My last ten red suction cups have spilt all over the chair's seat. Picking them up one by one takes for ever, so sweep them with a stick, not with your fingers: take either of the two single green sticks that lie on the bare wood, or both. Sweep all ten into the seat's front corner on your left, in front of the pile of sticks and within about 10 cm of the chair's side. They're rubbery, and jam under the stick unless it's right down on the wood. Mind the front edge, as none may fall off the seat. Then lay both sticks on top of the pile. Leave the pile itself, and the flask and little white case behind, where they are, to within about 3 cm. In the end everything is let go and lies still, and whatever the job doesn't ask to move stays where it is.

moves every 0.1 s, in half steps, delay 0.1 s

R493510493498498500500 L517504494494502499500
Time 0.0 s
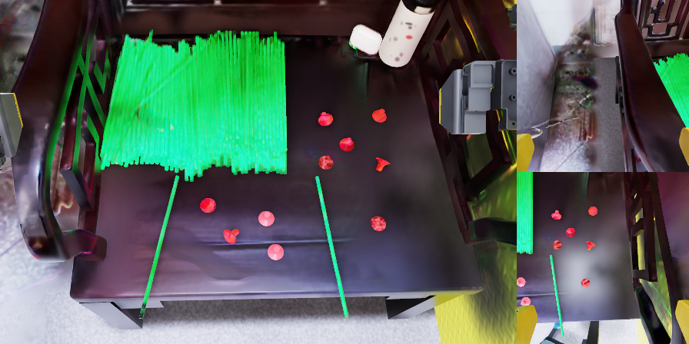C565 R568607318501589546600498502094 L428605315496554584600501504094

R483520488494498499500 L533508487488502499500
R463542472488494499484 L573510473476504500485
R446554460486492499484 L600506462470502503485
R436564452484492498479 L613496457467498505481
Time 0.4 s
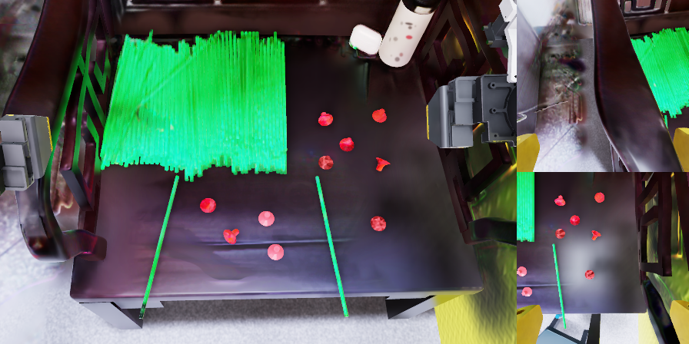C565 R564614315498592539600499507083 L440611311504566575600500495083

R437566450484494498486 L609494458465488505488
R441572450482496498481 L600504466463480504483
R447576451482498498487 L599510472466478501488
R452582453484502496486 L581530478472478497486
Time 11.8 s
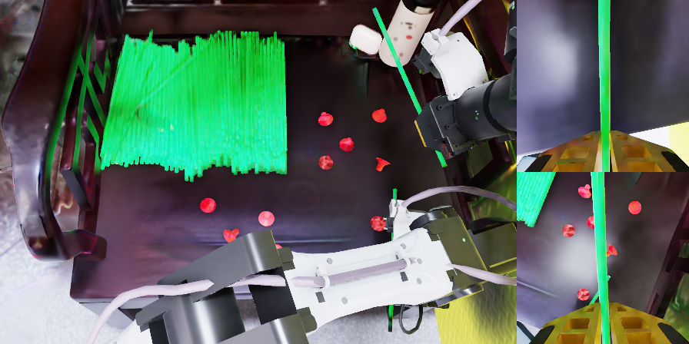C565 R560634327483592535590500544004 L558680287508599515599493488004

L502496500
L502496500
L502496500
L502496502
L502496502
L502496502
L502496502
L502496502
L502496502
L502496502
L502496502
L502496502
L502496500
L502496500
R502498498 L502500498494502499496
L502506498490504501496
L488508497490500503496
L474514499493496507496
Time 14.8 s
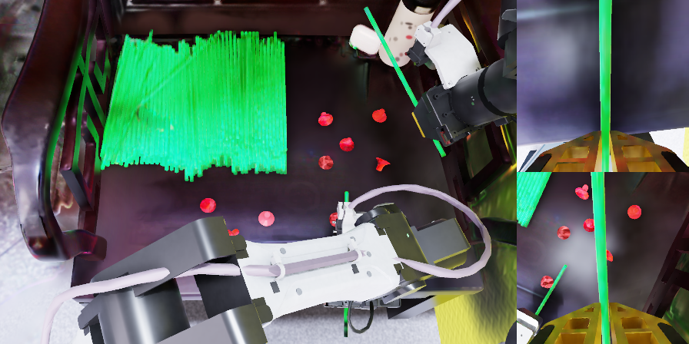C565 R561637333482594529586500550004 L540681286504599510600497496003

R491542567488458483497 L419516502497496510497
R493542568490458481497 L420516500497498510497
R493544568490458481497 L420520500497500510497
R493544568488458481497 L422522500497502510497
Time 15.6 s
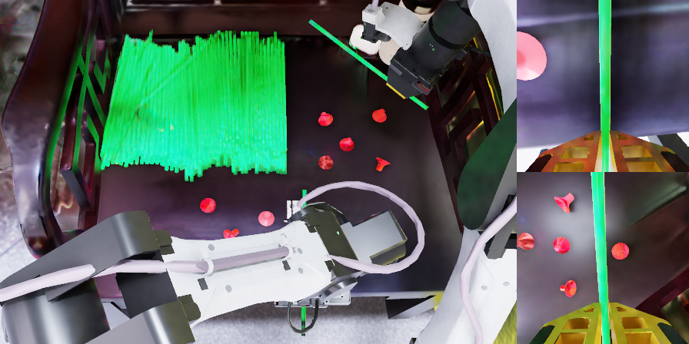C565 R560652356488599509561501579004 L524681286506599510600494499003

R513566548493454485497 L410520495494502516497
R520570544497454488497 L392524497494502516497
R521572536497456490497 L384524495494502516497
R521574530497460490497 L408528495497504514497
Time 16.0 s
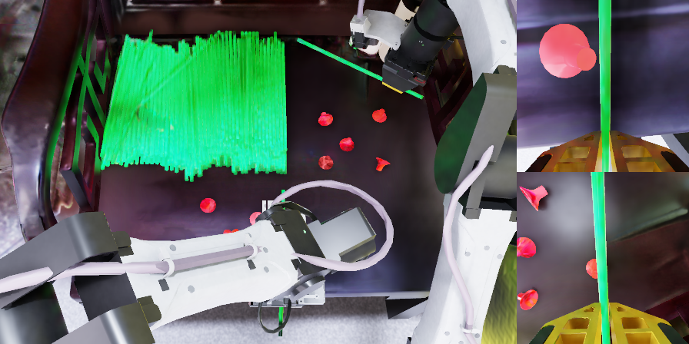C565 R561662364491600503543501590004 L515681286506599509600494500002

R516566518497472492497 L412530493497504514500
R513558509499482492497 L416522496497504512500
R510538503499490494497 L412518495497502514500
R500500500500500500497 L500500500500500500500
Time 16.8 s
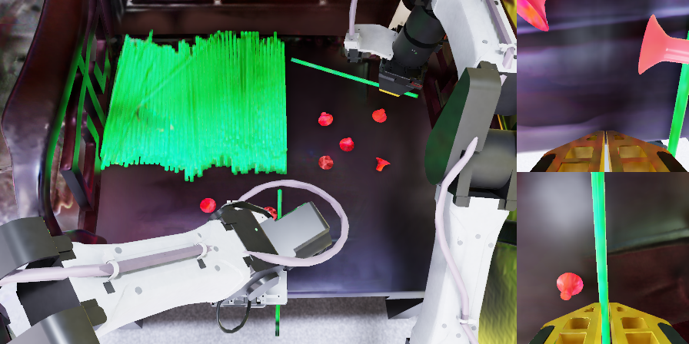C565 R563671369493600503530499595004 L505682286505600508600495499000

L498492500502498502514
L500484500504498504508
L512472501507498507515
L523462506513498507509
L545468512516498506514
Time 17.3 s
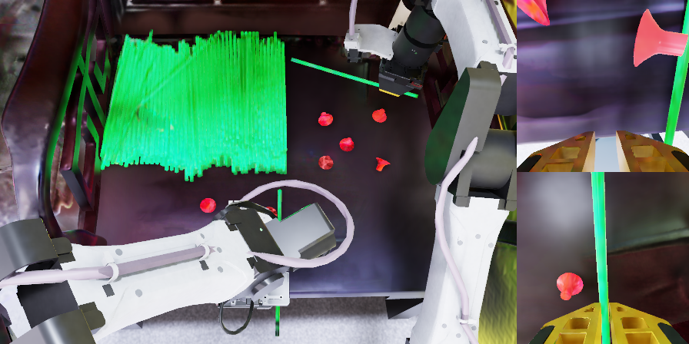C565 R563671369493600503530499595004 L506680285503600509600497499015

L555484513513496507509
L545498512509496509507
L527504509507496509500
L511502509507496507500
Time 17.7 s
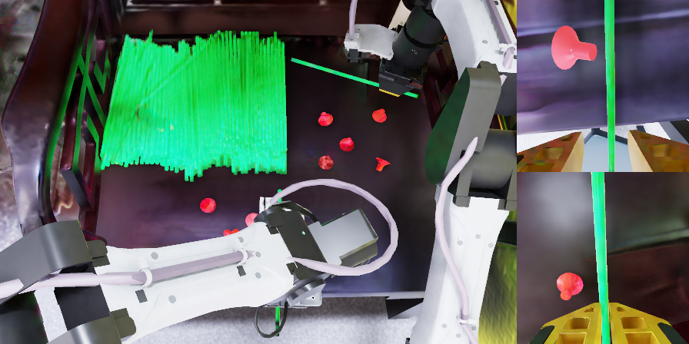C565 R563671369493600503530499595004 L515677286502599514600498498028

L503500508506496505500
L497500508506496505500
L495500506504498504500
L495500506504498504500
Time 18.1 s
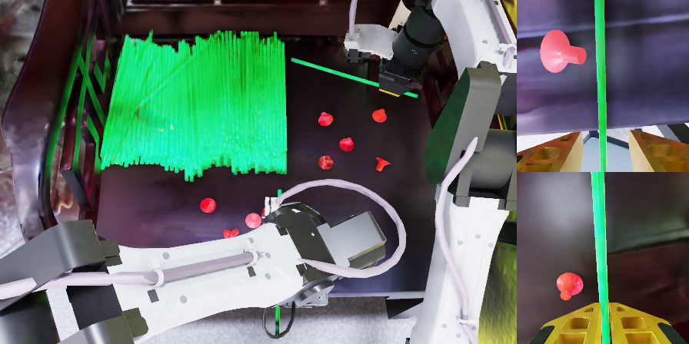C565 R563671369493600503530499595004 L516677286502599515600499499028

L495502506504498504500
L498500504
L498502504
L500500502
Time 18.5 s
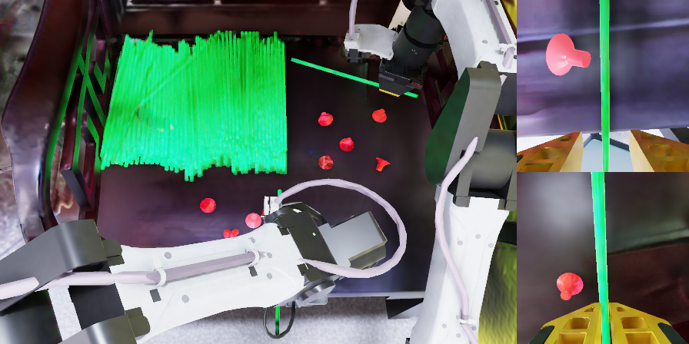C565 R563671369493600503530499595004 L516677287500599516600500500028

hold
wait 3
L498510498
L498520498
L492528495
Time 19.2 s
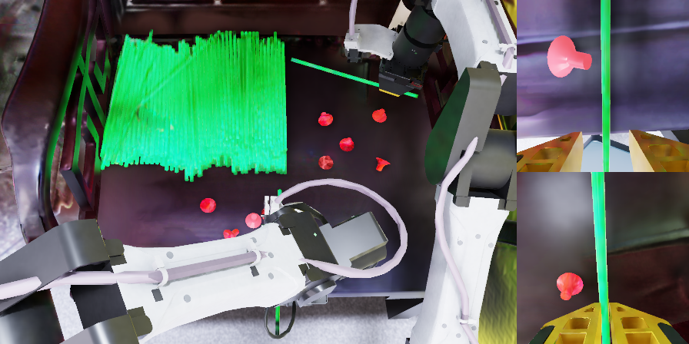C565 R563671369493600503530499595004 L515677287499599517600501500028

L488536495
L483534492
L483530490
L487520493
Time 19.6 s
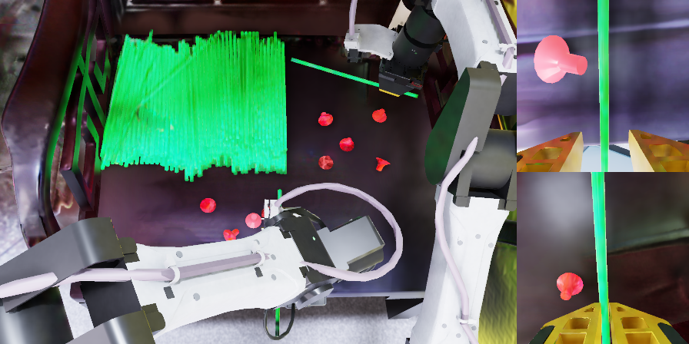C565 R563671369493600503530499595004 L516680287500599517600500500028

L487516493
L486514495
L486514495
L488514495
L488514495
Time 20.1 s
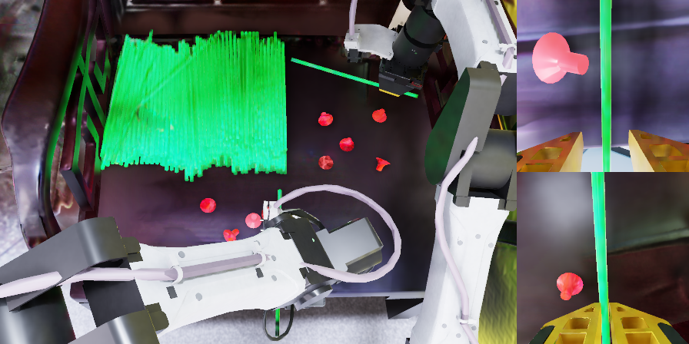C565 R563671369493600503530499595004 L515681287500599517600500500028

L490510495
L494506497
L494506497
L500498500500500502496
L504488500
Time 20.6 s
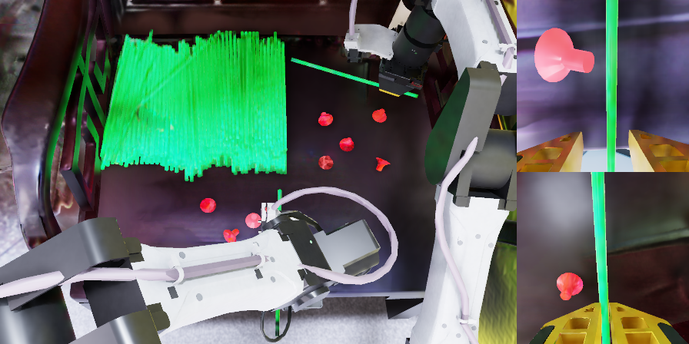C565 R563671369493600503530499595004 L515682287499599517600501500028

L506490501500500502493
L510490503500500500495
L512492505500500498493
L510494505500500498495
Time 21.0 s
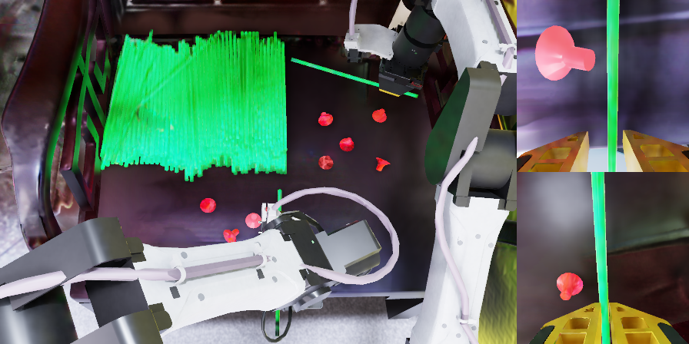C565 R563671369493600503530499595004 L515682286498599516600502500019

L510494505500500498493
L510496505500500498495
L508496503
L508496503
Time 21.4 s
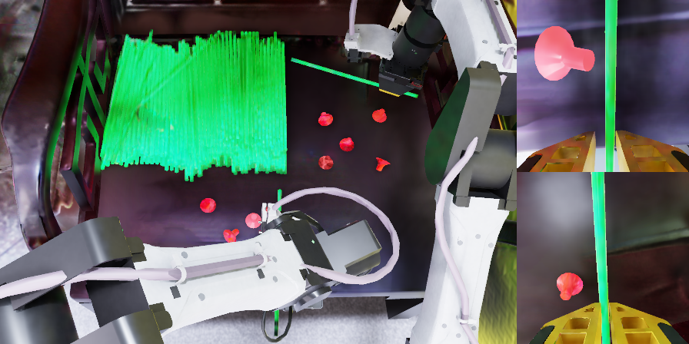C565 R563671369493600503530499595004 L515682286498599516600502500012

L506496503
L506496503
L508496503
L506496503
L504496502
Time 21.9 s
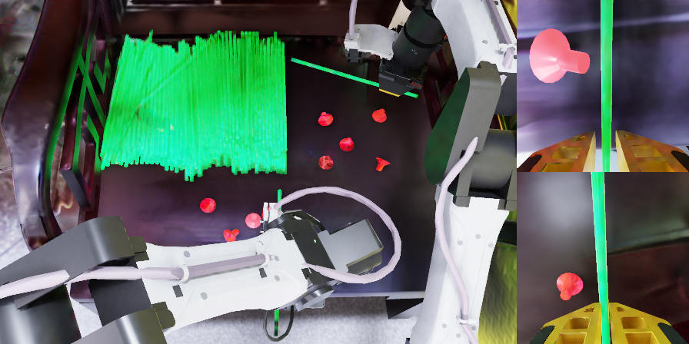C565 R563671369493600503530499595004 L515682287498599516600502500012

L504496500
L504496500
hold
hold
hold
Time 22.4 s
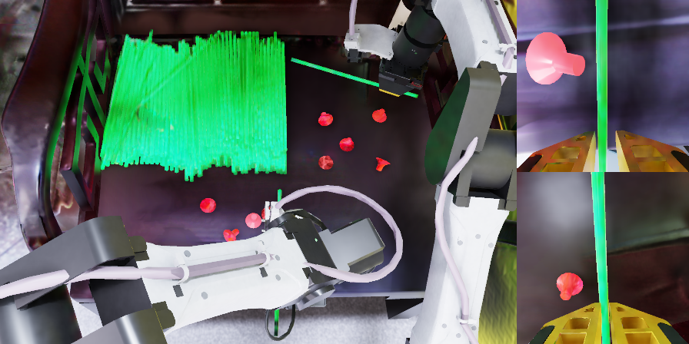C565 R563671369493600503530499595004 L516681287499599517600501500012

R500510498
R500518496498500500497
R501528488494500499497 L500498500500500500488
R503530488494500497497 L500498500500500500488
R503526488494500497497
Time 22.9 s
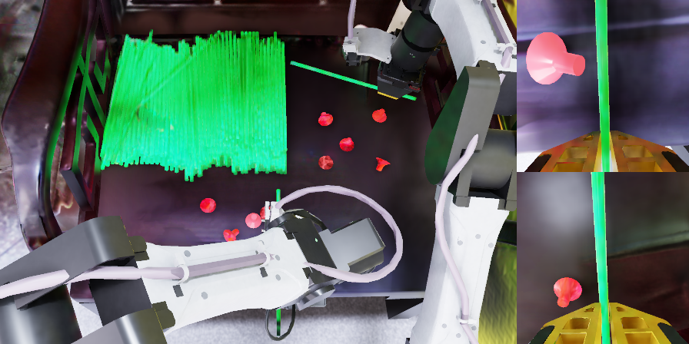C565 R563673369493600503530499595004 L516681287499599517600501500004

R503522490494500497497
R503514492
R503512494
R503512494
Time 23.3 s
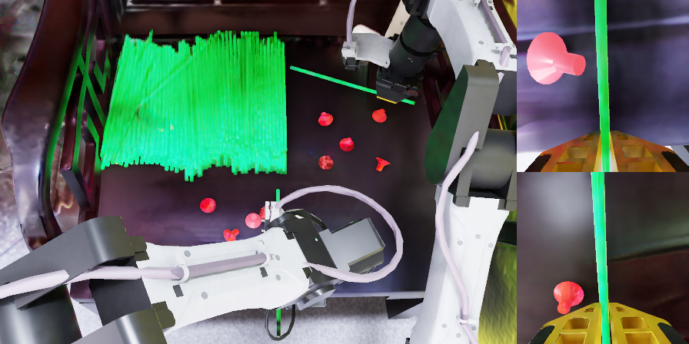C565 R563675368494600502530500595004 L516681287499599517600501500004

R503512494
R503512494
R503512494
R503512494
R502508496
R500504498
hold
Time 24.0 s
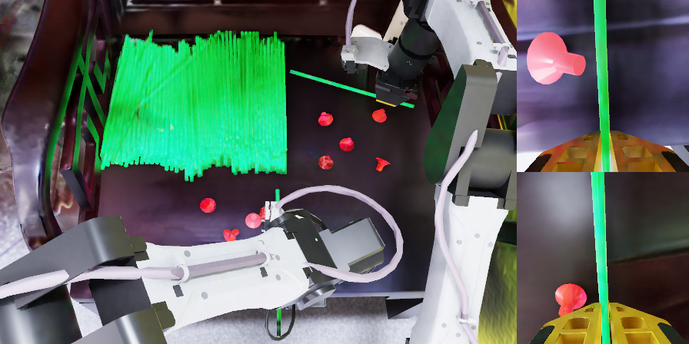C565 R563677367494600500530501595004 L516681287499599517600501500004

hold
hold
R510508499500498498497 L500500500494500499496
R519522496 L500502502488500499496
R527528491497500494497 L488506499488500499496
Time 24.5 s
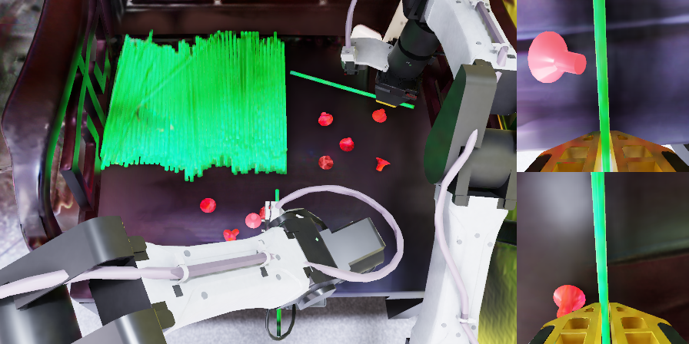C565 R563678368495600501530500596004 L516681287499599516600501500004

R534528483493500491497 L472514497490500499496
R528528457491498493497 L460518494492502501496
R524530436490496495497 L451520489492502503496
R518530419486498499497 L451516491494500501496
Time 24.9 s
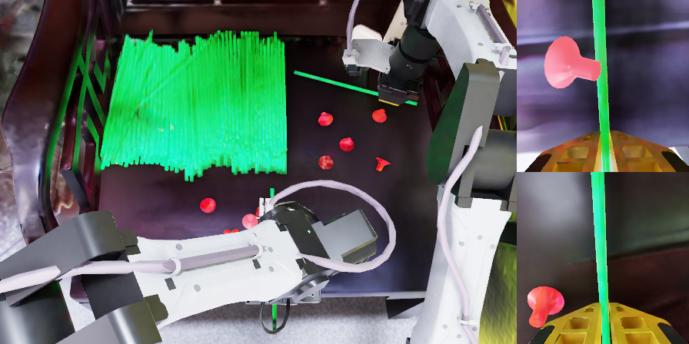C565 R566679369498600507528494596004 L513681287499599513600501500004

R512532421484498500497 L451516491494500501496
R510536423484500500497 L447520489494500503496
R510538423484500500497 L447524491494500503496
R510538419482500500497 L445524491493502505496
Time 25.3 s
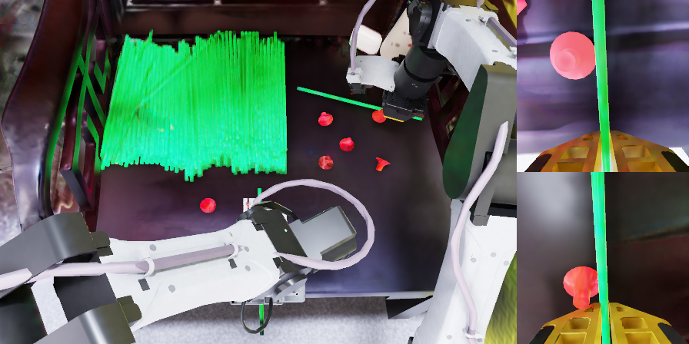C565 R567680362499600508527493596004 L509682287501599513600499501004

R508538418482500500497 L439524488493502507496
R506538418482500498497 L437526488493502507496
R506538420482500498497 L435526488493502509496
R504538414480500498497 L433528487493504509496
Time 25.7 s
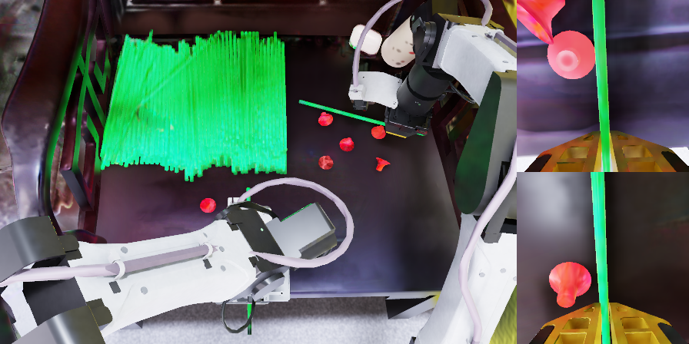C565 R567681355499600509527492596004 L504682287503599512600497501004

R505532412480502498497 L433532485493504509496
R505528408480502500497 L431532485493504511496
R503522410480502500497 L429534483493504513496
R504520398480504500497 L427534483493504513496
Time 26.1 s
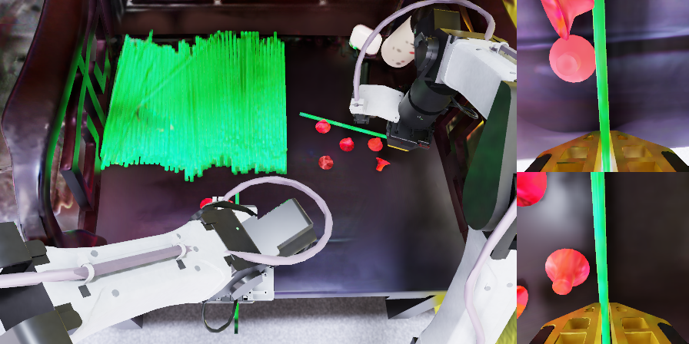C565 R567681349500600508527492596004 L500682288505599512600495501004

R502520394480504500497 L423536482491504513496
R502520416484504498497 L421536482492506515496
R499514424486504499497 L422534480492506517496
R498512421486506499497 L420534480492504517496
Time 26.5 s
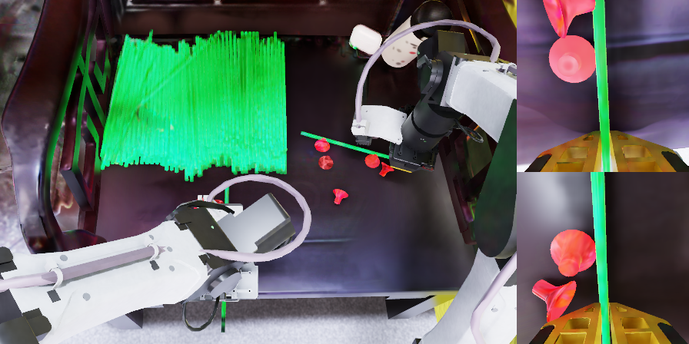C565 R567681338500600506528495596004 L495682288507599512600493499004

R498510423486508499497 L420534480490504519496
R495510427488510499497 L420536480490502519496
R495512429490510499497 L420536478492502521496
R493512431490510499497 L416534476492502523496
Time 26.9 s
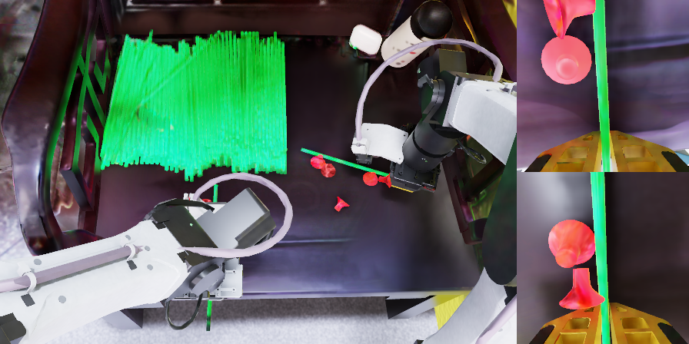C565 R567681329501600504530496595004 L490682289507599512600493498004

R491512429490512499497 L414536475491500525496
R487512430490514499497 L414536477489500525496
R485508430490516499497 L414536477489498525496
R479508432490518499497 L412534475489498527496
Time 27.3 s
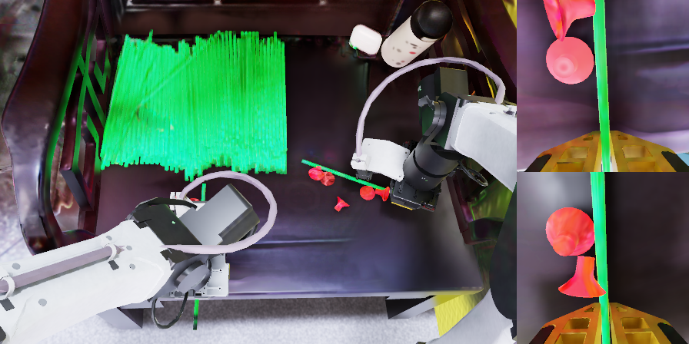C565 R566681322501600503536496593004 L485682289506599512600495499004

R472508435490520499497 L412530473489498527496
R468508439492520499497 L412526471489496527496
R466508440492520501497 L416524472489496525496
R464506442492512501497 L422526474492496521496
